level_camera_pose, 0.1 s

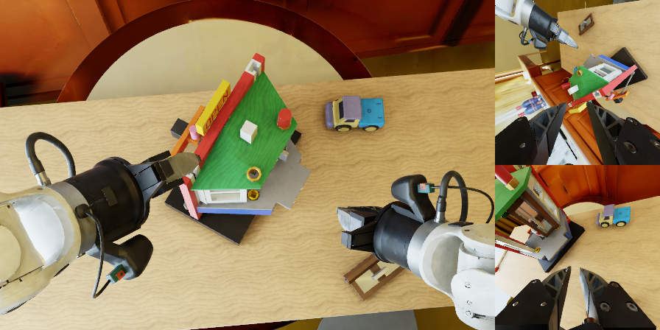R 142 887 195, -49 74 45, 87 43 24, 14. L -76 711 218, 60 62 50, -66 74 -12, 32. Camera 1064, 0 96 29, 100 0 0
R536722299451574545587543524014 L481678305560562550434574488032

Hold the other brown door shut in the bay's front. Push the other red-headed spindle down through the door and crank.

R541725295461585535589544491014 L467684300561553559460585464033
